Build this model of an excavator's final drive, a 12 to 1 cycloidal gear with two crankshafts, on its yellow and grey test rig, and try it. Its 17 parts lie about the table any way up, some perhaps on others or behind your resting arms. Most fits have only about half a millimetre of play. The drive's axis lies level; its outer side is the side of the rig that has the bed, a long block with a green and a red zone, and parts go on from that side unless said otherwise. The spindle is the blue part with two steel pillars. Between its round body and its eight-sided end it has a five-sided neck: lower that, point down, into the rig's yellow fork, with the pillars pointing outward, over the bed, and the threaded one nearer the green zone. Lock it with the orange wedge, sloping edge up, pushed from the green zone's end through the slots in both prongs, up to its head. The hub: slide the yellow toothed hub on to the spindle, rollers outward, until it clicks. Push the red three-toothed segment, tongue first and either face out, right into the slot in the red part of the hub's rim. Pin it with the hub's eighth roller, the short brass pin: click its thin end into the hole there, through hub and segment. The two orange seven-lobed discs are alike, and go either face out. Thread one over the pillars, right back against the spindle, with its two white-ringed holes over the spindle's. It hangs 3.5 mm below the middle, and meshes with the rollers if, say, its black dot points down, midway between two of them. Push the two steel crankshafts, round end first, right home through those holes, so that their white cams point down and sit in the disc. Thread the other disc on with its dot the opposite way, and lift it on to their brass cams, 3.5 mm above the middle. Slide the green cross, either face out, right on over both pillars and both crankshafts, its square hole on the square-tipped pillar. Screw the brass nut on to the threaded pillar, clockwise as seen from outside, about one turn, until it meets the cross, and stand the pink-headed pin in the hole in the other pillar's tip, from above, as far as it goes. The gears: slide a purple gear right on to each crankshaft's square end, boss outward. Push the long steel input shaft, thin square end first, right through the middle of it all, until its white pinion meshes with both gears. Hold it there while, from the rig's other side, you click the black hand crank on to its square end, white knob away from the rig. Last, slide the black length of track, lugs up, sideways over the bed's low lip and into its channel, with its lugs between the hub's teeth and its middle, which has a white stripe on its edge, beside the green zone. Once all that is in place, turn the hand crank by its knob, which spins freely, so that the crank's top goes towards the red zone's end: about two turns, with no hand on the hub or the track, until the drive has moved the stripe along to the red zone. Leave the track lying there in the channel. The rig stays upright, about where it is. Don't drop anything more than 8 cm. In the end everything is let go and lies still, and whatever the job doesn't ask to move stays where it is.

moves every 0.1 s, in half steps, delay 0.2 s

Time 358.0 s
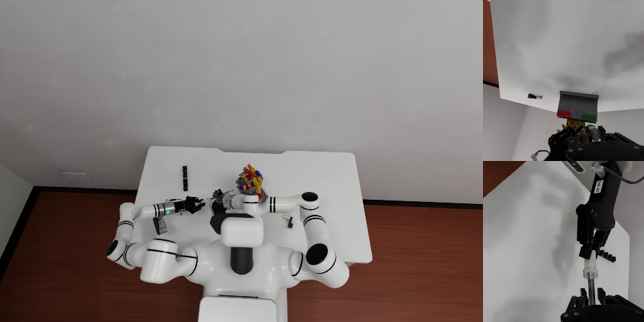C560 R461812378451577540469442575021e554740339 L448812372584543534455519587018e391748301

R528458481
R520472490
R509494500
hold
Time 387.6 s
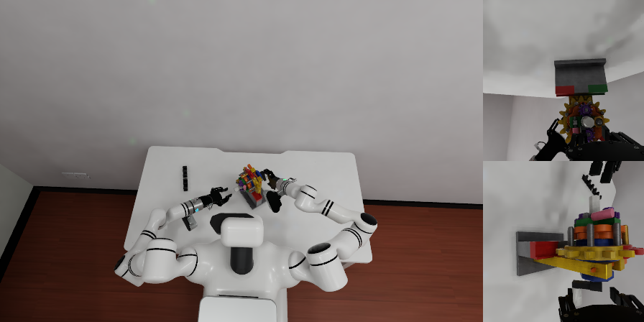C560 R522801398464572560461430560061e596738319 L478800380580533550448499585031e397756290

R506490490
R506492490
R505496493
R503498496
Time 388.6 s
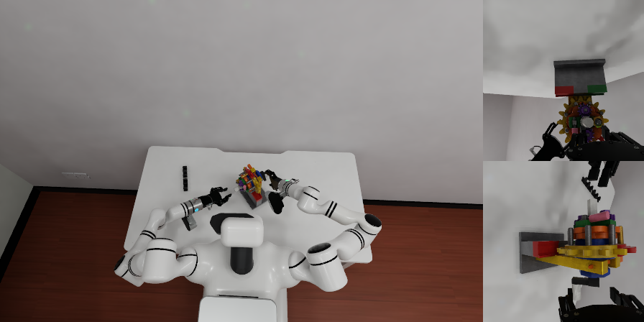C560 R523798396464572560462430561061e598736317 L476801381578536551444503583031e395754290

L444532531480476514500
L443530534480476514500
L445528533482478514500e460436558
L442526536485478514500e465420581
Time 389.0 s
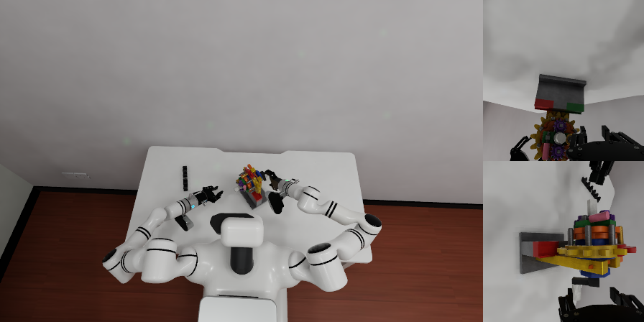C560 R523798396464572559462430561061e598736317 L464809387563551558428512568031e388745296

L444526535486478516500
L443522538487478518500
L439530535484474517500e528548488
L444538526482472514500e529538503
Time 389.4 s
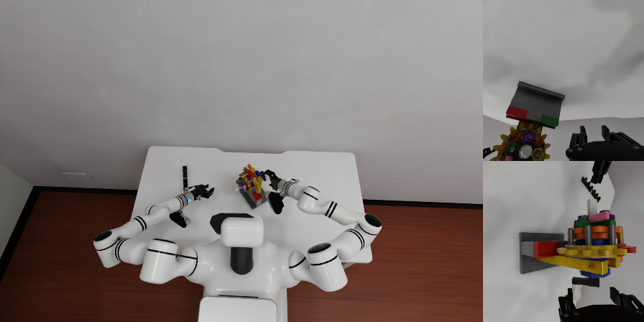C560 R523798396464572559462430561061e598736317 L453814393550563560417514554031e384738304

L447534529484472513500
L452528533488472511500
L451530532487472509500
L451530532488470511500
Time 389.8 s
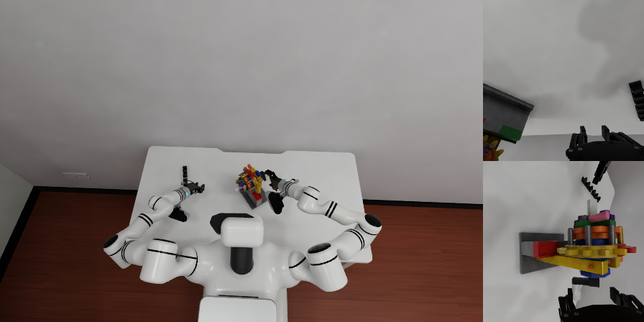C560 R523798396464572559462430561061e598736317 L438822400527575560405510530031e391746305

L452528533488470511500
L479516520492484506500
L480512519494486505500
L472518521494482505500
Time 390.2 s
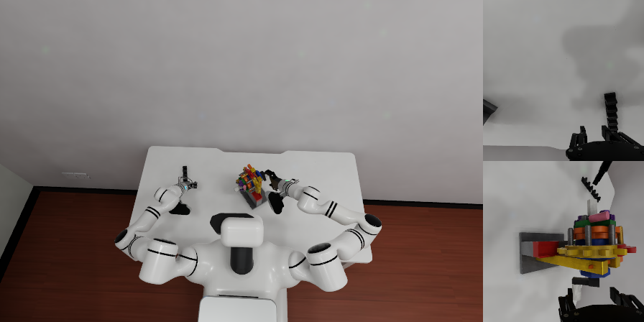C560 R523798396464572559462430561061e598736317 L428827406510582557401505510031e397750311

L473516523495482507500
L489508514496490505500
L495506512496494502500
L488508513496490502500
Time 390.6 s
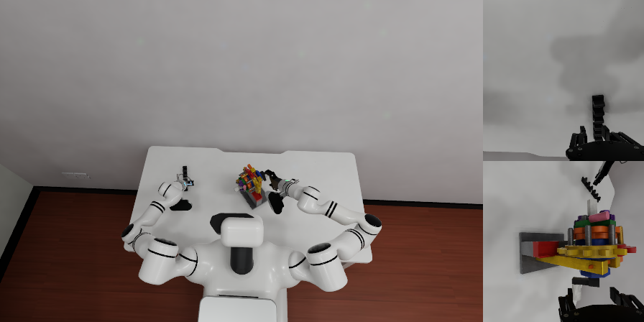C560 R523798396464572559462430561061e598736317 L422830409500584554400501498031e401750316

L488508513497490504500
L495504512499494503500
L495504507498494501500
L495504507498494501500
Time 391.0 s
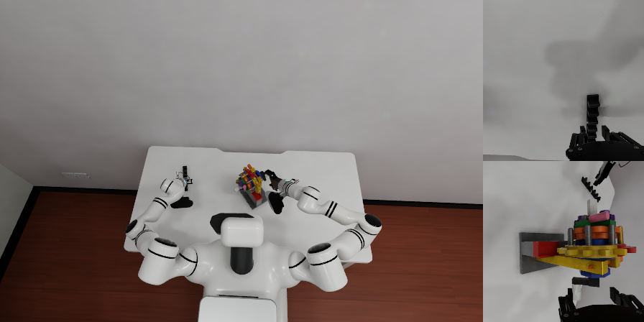C560 R523798396464572559462430561061e598736317 L419832411495586552400499492031e403750320

L496504509497494504500
L496506509497494504500
L500502509
L505500504
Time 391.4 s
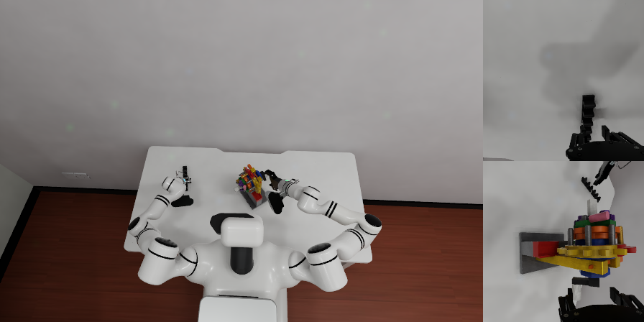C560 R523798396464572559462430561061e598736317 L416834412491586549401497487031e405750322

L506498504
L506498504
L506498504
L506498504
L505500502
hold
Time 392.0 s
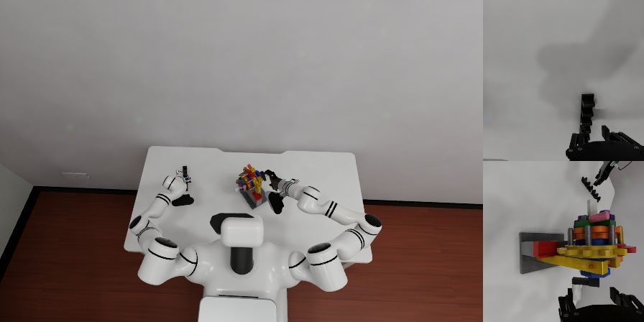C560 R523798396464572559462430561061e598736317 L416834412490587549401497486031e406750323

hold
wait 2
L498514510
L497526515
L501520511
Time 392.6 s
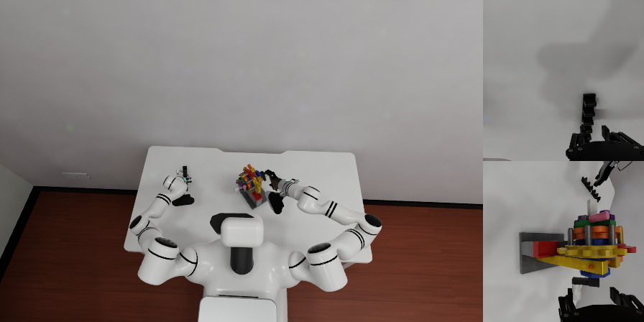C560 R523798396464572559462430561061e598736317 L416835413490586549401497487031e407750323

L503518510
L501520511
L500518509
L502510504
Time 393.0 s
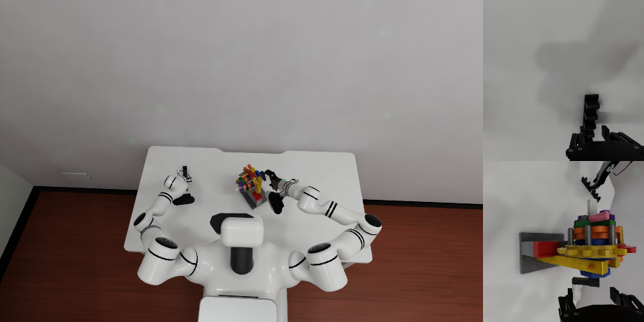C560 R523798396464572559462430561061e598736317 L416838415490586549401497486031e409750325

L502508504
L499512507
L500510504
L502508504
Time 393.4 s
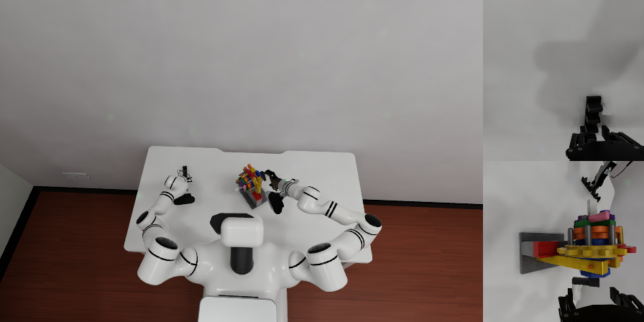C560 R523798396464572559462430561061e598736317 L416841417490586549401497487031e411750327

L501510506
L500508504
L502502504501500497490
L501502502499500498490
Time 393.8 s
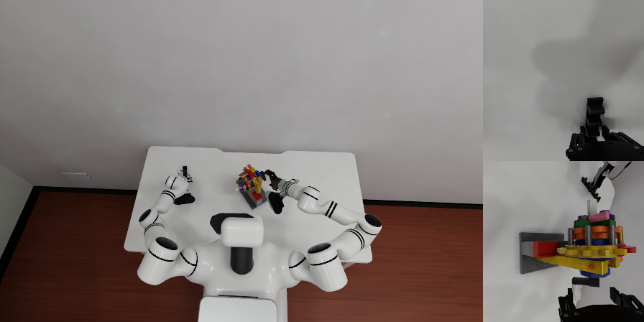C560 R523798396464572559462430561061e598736317 L416843418490586549401497487031e413750329

L497502499500500500473
L500500500500500500478
L499500498500500500480
L499502498500500500480
